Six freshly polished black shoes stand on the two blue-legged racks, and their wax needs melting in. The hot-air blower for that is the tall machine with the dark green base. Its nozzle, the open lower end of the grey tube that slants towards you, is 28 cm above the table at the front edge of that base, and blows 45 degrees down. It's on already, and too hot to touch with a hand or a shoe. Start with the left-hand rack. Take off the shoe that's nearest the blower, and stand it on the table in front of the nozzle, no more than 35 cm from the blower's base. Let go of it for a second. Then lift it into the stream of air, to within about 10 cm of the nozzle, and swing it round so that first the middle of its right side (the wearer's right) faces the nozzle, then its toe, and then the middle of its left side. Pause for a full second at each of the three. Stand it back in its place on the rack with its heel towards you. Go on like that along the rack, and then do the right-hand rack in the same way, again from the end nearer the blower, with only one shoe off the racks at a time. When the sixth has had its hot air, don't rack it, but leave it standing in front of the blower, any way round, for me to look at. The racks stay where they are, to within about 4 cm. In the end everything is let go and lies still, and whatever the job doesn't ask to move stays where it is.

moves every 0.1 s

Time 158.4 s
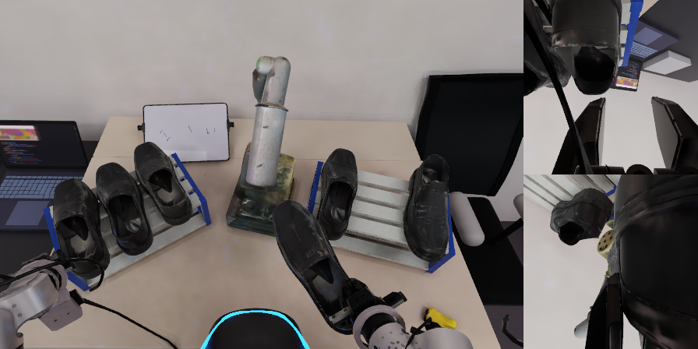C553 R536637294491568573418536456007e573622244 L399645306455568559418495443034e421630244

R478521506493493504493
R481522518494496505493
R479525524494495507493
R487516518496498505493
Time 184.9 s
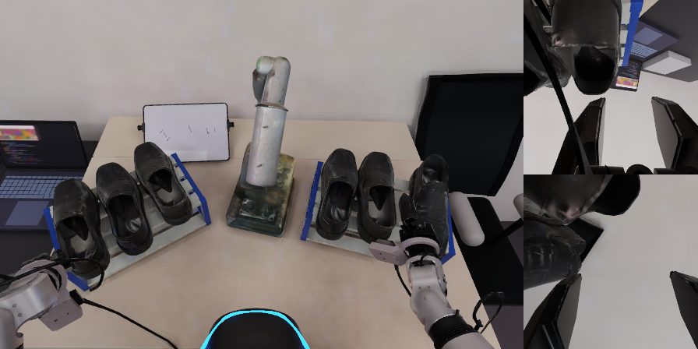C553 R582644340515514598442421520067e574623252 L399645306455568559418495443034e421630244

R512505480517508513500
R509505473517508512500
R508507467517508512500
R499513464513506513500
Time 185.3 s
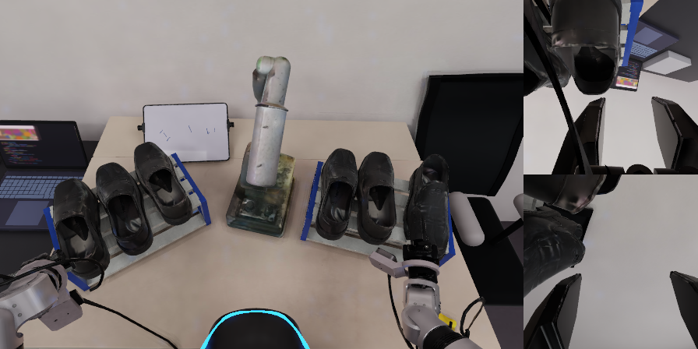C553 R584645333520497598454411507067e574623251 L399645306455568559418495443034e421630244

R492521464508504514500
R488522467504502513500
R495529470500503513500
R502534472496504514500
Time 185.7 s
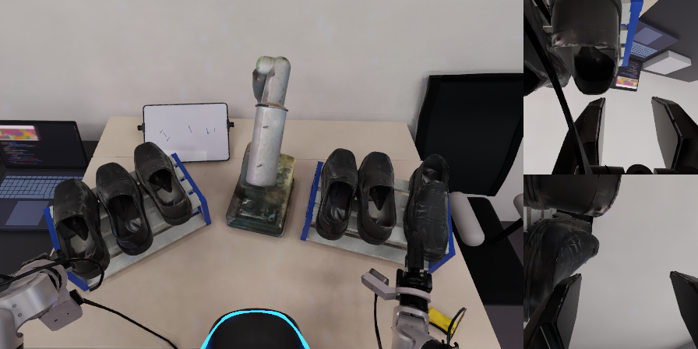C553 R581652321525492597471404500067e574622250 L399645306455568559418495443034e421630244

R505538474495505514500
R513536478494507514500
R521532483494509513500
R522524488495508511500
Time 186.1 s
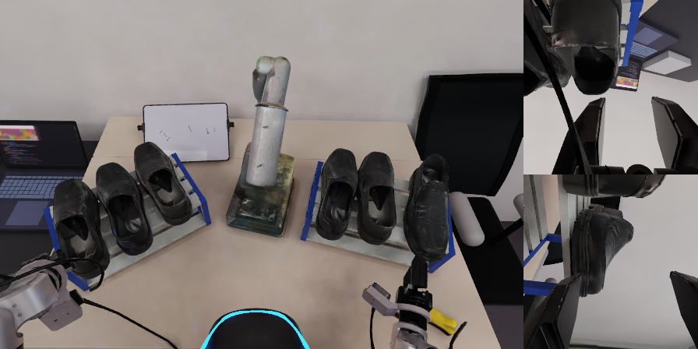C553 R584661315531500595484401505067e574624250 L399645306455568559418495443034e421630244

R521519494496507509500
R519515499496506508500
R518513501497506508500
R515511501497505506500
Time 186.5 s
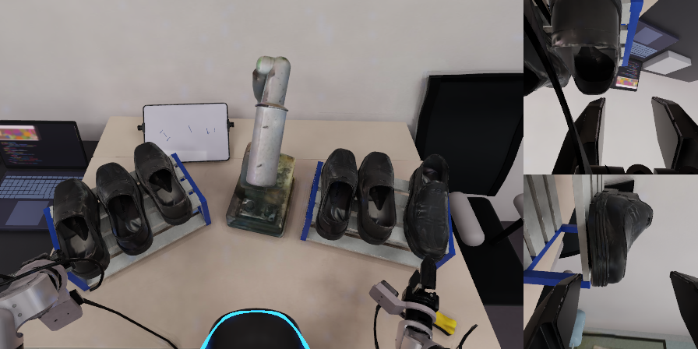C553 R590666315537506592496400509067e575625251 L399645306455568559418495443034e421630244

R510508499498503504500
R508506499498503503500
R508506500499503504500
R509506501498503504500
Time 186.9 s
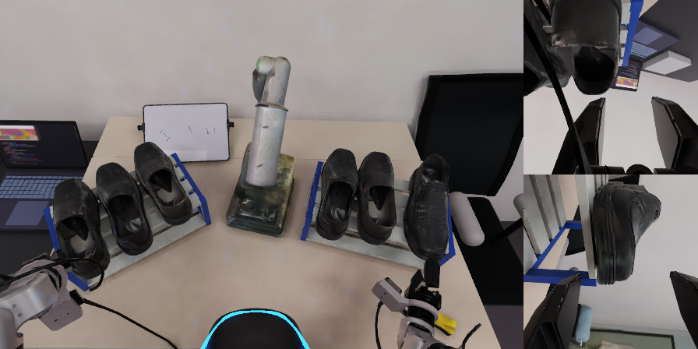C553 R593667316540509591500400509067e575625252 L399645306455568559418495443034e421630244

R509506502499503504500
R510505502499503504500
R508505501499502503500
R505504499
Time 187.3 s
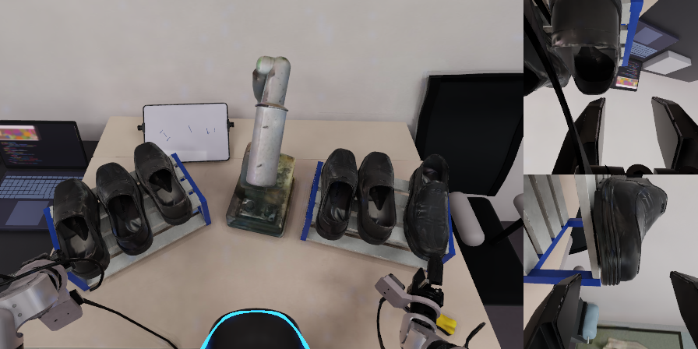C553 R595668317541510591503400509067e575626252 L399645306455568559418495443034e421630244

R503503498
R502503497
R502503497
R502503497
R502503497
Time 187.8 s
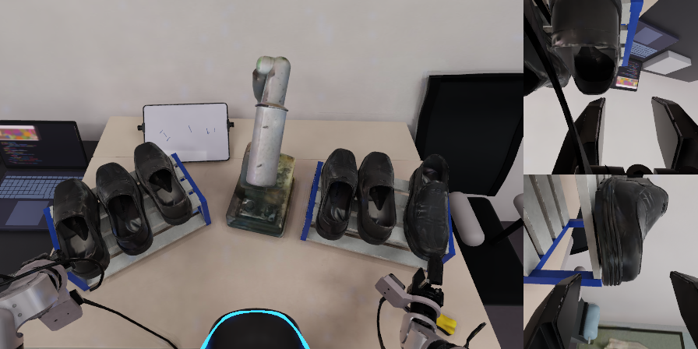C553 R595668318541510591504401509067e575626252 L399645306455568559418495443034e421630244

R502502498
R502501498
hold
hold
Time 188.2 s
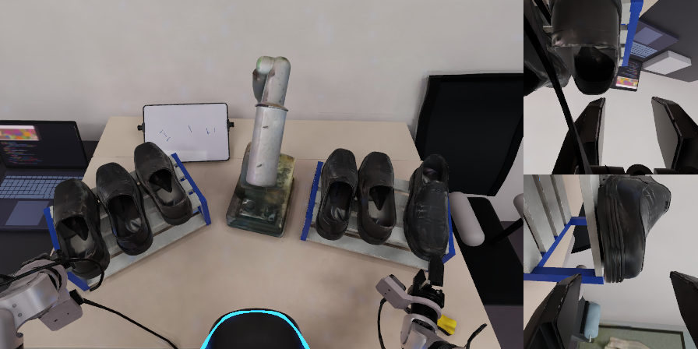C553 R595669317541511590504401510067e575626252 L399645306455568559418495443034e421630244

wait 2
R506502510
R510503517
R509502519
R508499517
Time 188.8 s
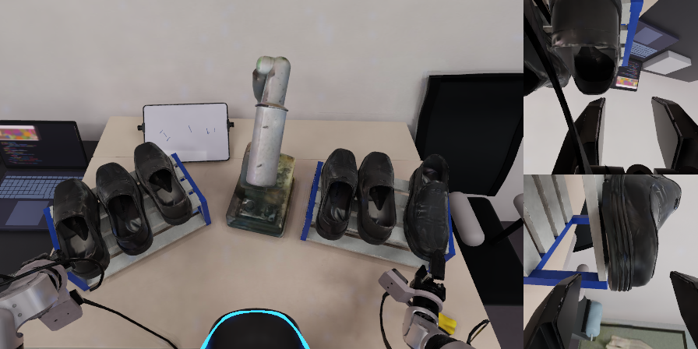C553 R599671321543513590505401511067e576628254 L399645306455568559418495443034e421630244

R506499516
R506498515
R503498514
R501496510
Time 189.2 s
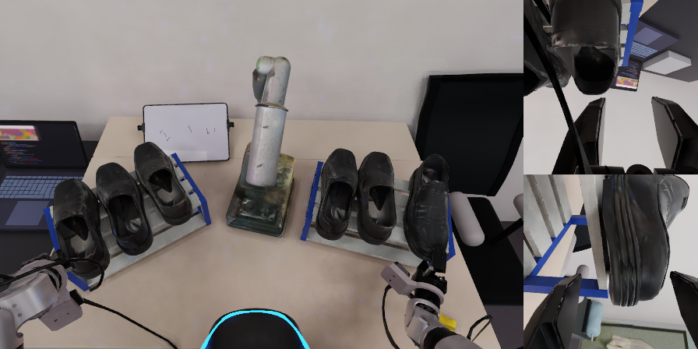C553 R601672324543513589505401512067e576630256 L399645306455568559418495443034e421630244

R500496509
R501496510
R501497511
R501496512503499499500
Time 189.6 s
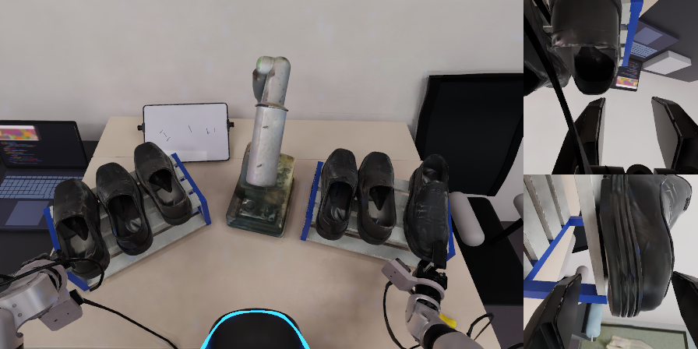C553 R602672327543512589505401511067e576632257 L399645306455568559418495443034e421630244

R500496510
R499497507502499499460
R497498505501498500460
R497502504499498501460
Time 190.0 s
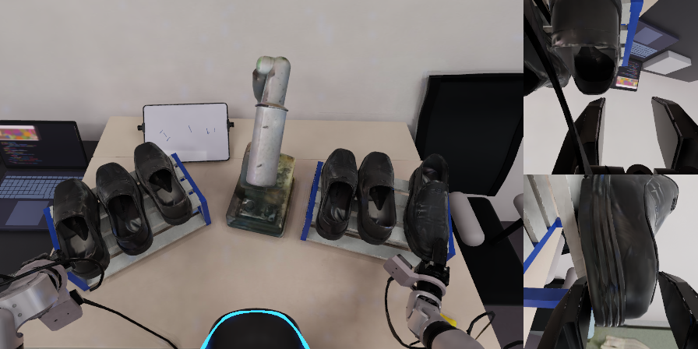C553 R603669328544507590502400507047e576632258 L399645306455568559418495443034e421630244

R496506503498498502460
R496506502498499502460
R496506502498499502460
R496506502498499502490
R496506502498499502490
R496506502498499502490
R496506502498499502490
R496505502498499502490
R496505502498499502490
R496506502498499502490
R496506502498499502490
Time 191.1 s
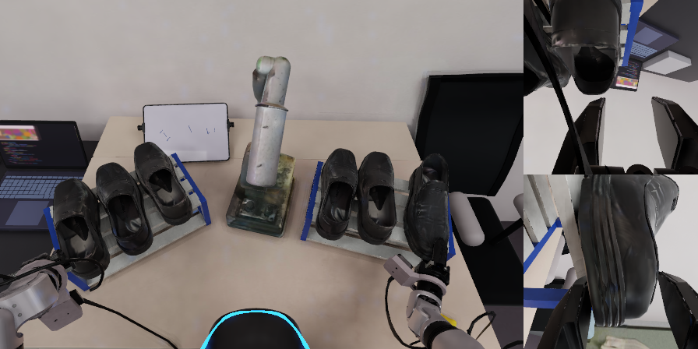C553 R603669329543507590502400507047e576632258 L399645306455568559418495443034e421630244

R496499502
R496493502
R498484501500498501490
R500477500502498500490
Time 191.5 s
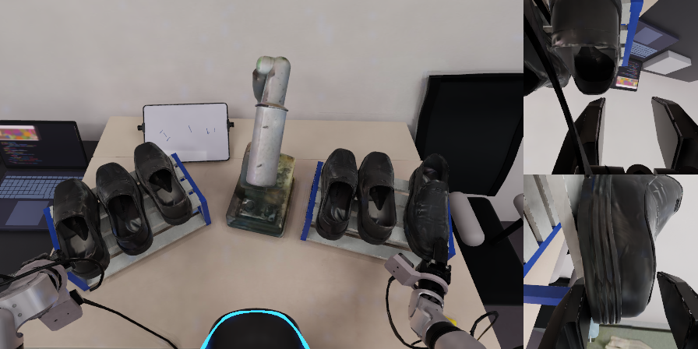C553 R603668328543513590505401512046e576630257 L399645306455568559418495443034e421630244

R501473501504497498490
R503469501507497497490
R502473504508497497490
R500477505508497497490
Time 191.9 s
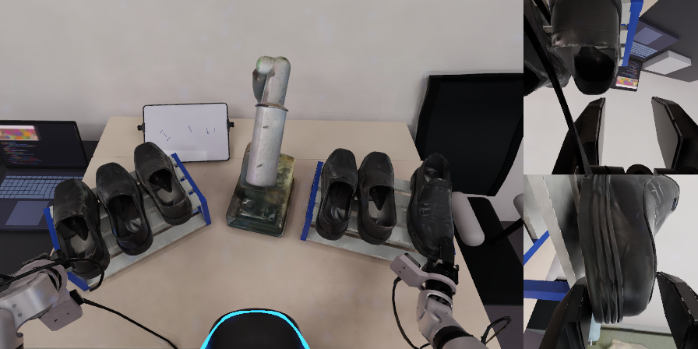C553 R604665327541514590506401512046e575627254 L399645306455568559418495443034e421630244

R500482505507499496490
R500482504506499496490
R501483503506500496490
R500482504506499497490
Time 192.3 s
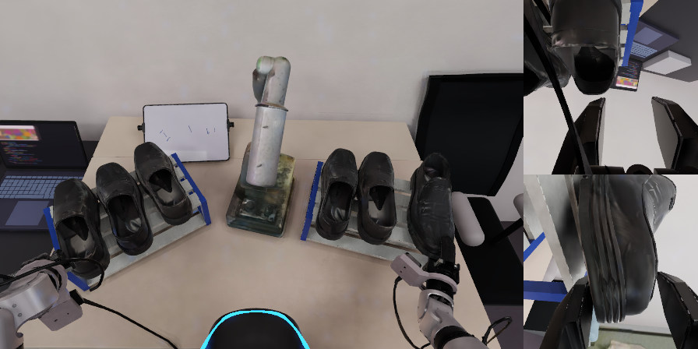C553 R604664327541512591505401511045e575627254 L399645306455568559418495443034e421630244

R500485504506499497490
R500490503504499498490
R500495501
hold
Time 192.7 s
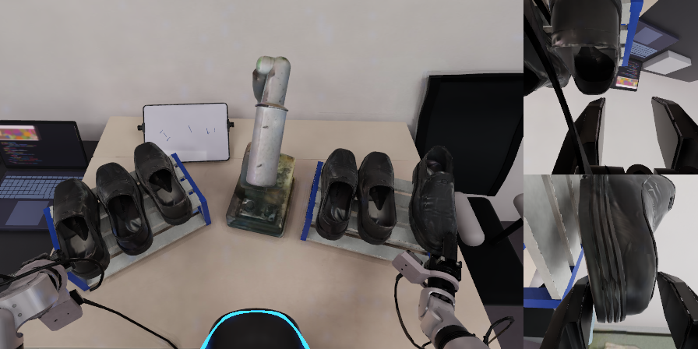C553 R604661328540507591503400507045e575627254 L399645306455568559418495443034e421630244

hold
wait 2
R505493498502499500490
R509487496504497499490
R512479495507494498490
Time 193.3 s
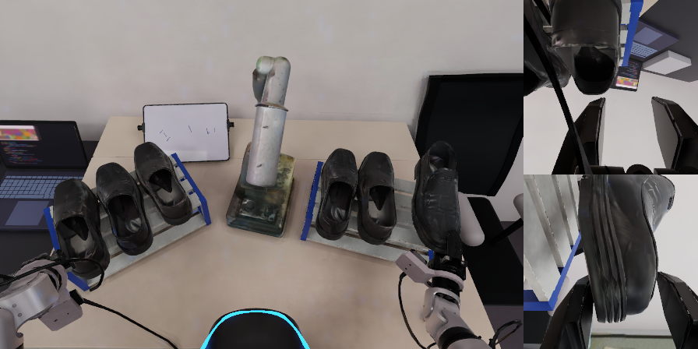C553 R605657328537503593502400503045e575626253 L399645306455568559418495443034e421630244

R512477493508491498490
R506476495509489499490
R502476496509488499490
R499482496506489499490
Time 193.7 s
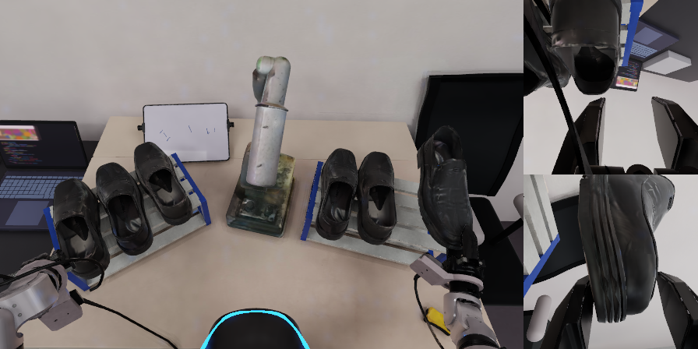C553 R606648327524492597501400492045e575625252 L399645306455568559418495443034e421630244

R499485495505490499490
R499490495503493500490
R499493496503494500490
R500497497501497500490
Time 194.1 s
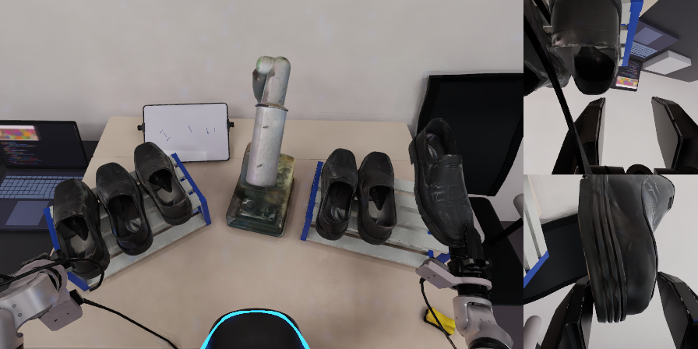C553 R604644326513488598500401488045e575625252 L399645306455568559418495443034e421630244

R503499497
R504502498
R505502498
R505502498
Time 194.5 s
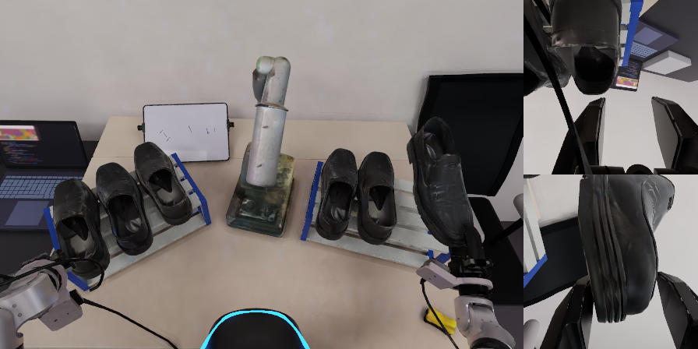C553 R604644326512488599500401487045e575625252 L399645306455568559418495443034e421630244

R505502498
R505501498
R504500499
hold
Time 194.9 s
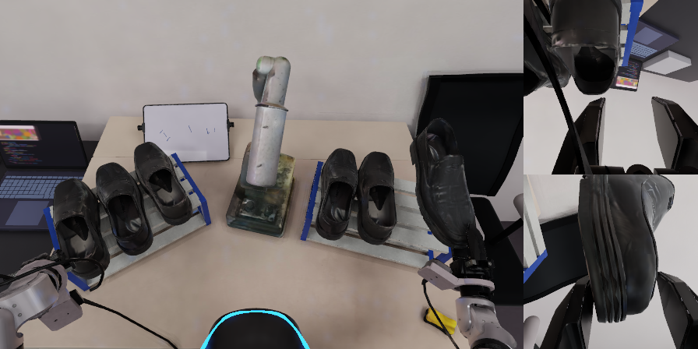C553 R605644326513488598500401488045e575625252 L399645306455568559418495443034e421630244

hold
hold
hold
R496498499501497500490
R492496499502493500490
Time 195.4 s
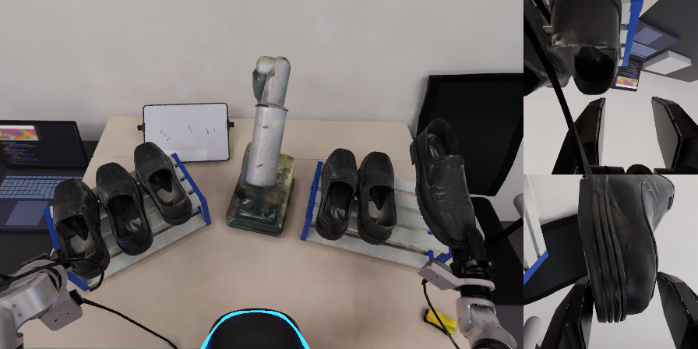C553 R605644326512488598501401487045e575625252 L399645306455568559418495443034e421630244

R486493497502488499490
R481492496502485499490
R476492494501482499490
R474493492500481499490
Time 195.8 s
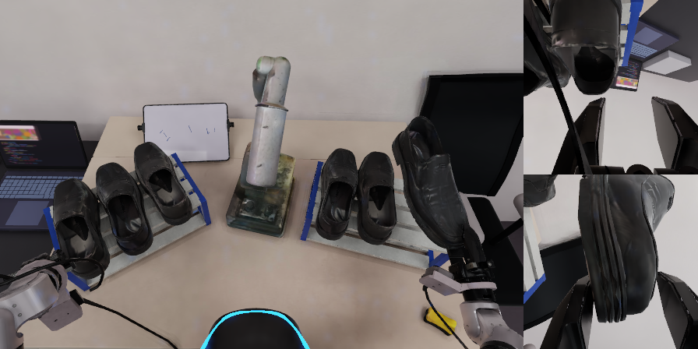C553 R600642325498485599503401485045e575625252 L399645306455568559418495443034e421630244

R472496490499480499490
R472499489498480499490
R472501488497481498490
R472502487496481498490
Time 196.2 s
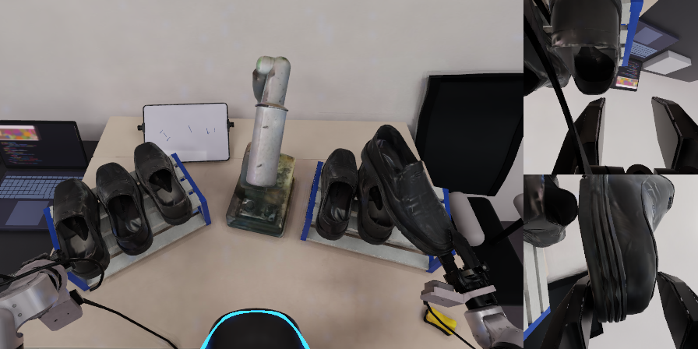C553 R590641320472488595504401488045e575626252 L399645306455568559418495443034e421630244

R472500486496481498490
R472498486496481498490
R472499486496481497490
R472499486495481497490
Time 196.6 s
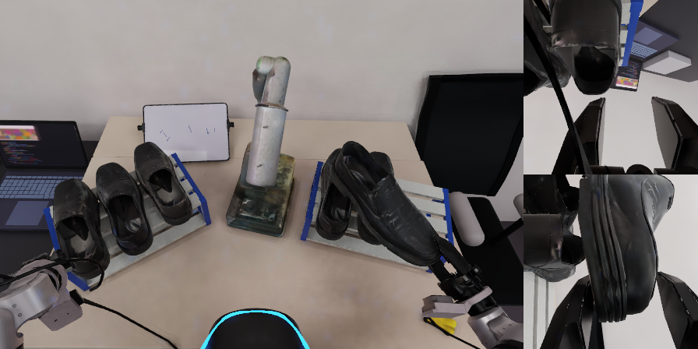C553 R580640316451492587503400493044e575625252 L399645306455568559418495443034e421630244

R473497484495481496490
R472496482495481496490
R472500480494482494490
R471504478493483494490
